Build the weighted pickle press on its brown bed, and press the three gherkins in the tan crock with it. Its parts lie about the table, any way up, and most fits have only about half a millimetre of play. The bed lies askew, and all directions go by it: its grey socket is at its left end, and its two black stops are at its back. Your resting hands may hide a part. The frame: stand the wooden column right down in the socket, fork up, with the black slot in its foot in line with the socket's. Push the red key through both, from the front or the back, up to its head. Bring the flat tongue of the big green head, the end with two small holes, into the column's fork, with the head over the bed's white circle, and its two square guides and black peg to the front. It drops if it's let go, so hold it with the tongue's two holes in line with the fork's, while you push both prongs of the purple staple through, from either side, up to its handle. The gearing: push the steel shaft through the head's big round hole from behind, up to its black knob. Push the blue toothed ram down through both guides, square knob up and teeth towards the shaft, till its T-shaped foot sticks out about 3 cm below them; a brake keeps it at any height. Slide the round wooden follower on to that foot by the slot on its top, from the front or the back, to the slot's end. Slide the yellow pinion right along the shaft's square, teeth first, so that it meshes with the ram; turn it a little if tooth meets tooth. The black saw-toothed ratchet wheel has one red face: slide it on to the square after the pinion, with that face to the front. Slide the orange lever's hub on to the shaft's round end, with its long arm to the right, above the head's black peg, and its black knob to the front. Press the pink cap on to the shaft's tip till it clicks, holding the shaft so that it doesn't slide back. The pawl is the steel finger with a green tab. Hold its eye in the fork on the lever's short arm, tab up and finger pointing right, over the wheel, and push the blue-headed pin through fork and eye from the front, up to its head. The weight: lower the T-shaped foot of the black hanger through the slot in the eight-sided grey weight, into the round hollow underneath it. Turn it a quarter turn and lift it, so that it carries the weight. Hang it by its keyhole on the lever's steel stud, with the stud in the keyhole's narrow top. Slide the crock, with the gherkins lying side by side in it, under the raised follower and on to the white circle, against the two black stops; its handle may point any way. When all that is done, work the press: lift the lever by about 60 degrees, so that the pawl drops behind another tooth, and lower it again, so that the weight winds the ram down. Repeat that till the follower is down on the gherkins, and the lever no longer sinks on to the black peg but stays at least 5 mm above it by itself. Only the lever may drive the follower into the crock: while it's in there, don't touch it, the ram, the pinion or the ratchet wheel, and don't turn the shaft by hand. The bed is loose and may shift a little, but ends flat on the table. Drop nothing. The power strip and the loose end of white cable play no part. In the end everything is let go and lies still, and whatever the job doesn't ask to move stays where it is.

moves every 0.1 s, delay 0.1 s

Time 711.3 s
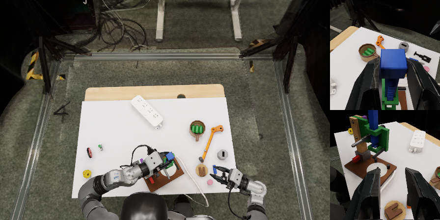C568 R547745282413524542543500590027e570710228 L505728293581536546550500413026e429726259

L500510498
L500510498
L500511498
L500511498
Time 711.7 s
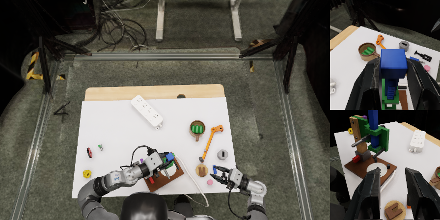C568 R547745282413524542543500590027e570710228 L505730293581536546550500413026e429726257

L500511499
L500511498
L500511498
L500511498
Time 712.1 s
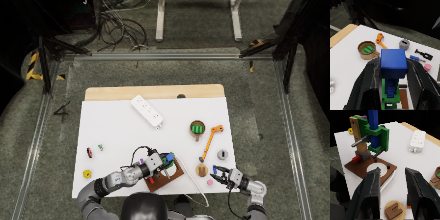C568 R547745282413524542543500590027e570710228 L505733293581536546550500413026e429727256

L500511498
L500511498
L500511498
L500512497
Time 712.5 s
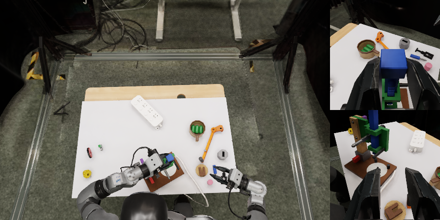C568 R547745282413524542543500590027e570710228 L505735293581536546549500413026e428728254

L500511497
L500509497
L500507497
L500505497
